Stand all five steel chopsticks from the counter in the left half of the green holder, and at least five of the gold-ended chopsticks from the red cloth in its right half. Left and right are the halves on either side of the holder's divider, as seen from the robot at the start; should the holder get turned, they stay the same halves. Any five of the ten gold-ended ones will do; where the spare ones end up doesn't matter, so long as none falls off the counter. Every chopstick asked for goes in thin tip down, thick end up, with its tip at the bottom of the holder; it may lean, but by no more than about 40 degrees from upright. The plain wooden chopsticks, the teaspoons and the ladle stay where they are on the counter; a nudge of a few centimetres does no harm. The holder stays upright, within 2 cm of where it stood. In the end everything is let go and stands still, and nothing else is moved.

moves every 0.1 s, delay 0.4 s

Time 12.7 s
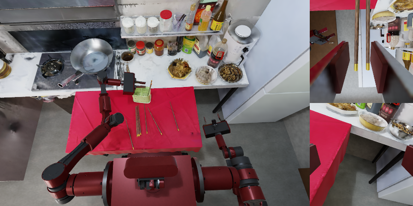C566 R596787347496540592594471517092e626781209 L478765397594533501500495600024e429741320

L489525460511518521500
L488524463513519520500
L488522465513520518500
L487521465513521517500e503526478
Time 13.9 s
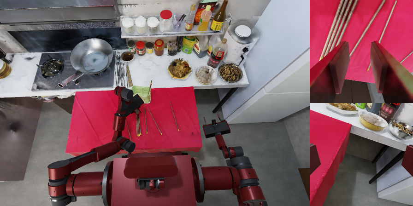C566 R596787347496540592594471517092e626781209 L465793352525596490585483550024e439766296

L493514483510514509500
L494521488506508506500
L496528492503504503500
L496525495
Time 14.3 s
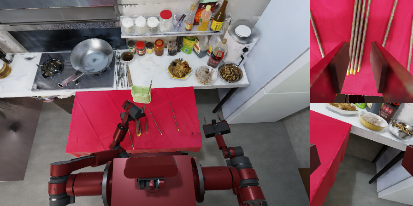C566 R596787347496540592594471517092e626781209 L461800341504600504598495519024e431778286

L497519496
L498510498
L500502499
L500500500
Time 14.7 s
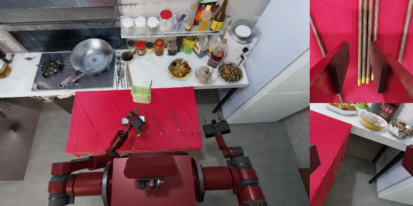C566 R596787347496540592594471517092e626781209 L459810337499599511599500510024e425784280

hold
L500508500
L499516498499500499500
L498514497
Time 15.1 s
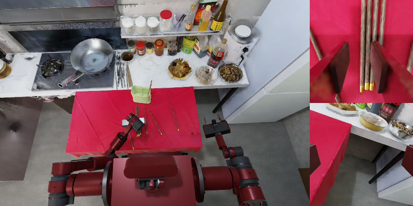C566 R596787347496540592594471517092e626781209 L458812337499599511600500510024e423786277

L498511498
L499505499
L498501499
L492500498
L486500498
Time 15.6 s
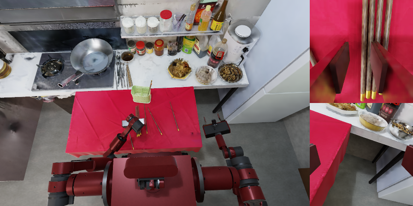C566 R596787347496540592594471517092e626781209 L458818337499599511599500510024e421787276

L486501498
L487500498
L493494498
L498487498
